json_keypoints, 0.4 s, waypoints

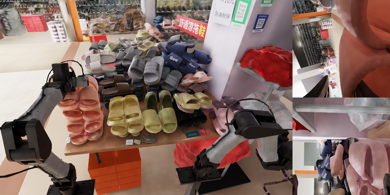R 80 -687 111, 94 -33 0, -1 -4 -100, 98. L 428 327 298, 92 20 -32, -33 2 -94, 29. Camera -367 6 711, 80 -11 -58, -14 -99 0
{"right": {"points": [-33.4, -647.7, 110.7, 80.5, -684.8, 170.0, 79.3, -689.4, 52.2]}, "left": {"points": [316.9, 302.3, 337.1, 419.6, 327.1, 275.0, 436.1, 326.0, 321.6]}}

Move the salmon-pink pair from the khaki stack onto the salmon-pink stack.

{"right": {"points": [-33.5, -647.7, 110.7, 80.4, -684.8, 170.1, 79.2, -689.6, 52.0]}, "left": {"points": [318.3, 303.1, 328.3, 419.4, 327.5, 263.4, 437.3, 326.0, 310.0]}}
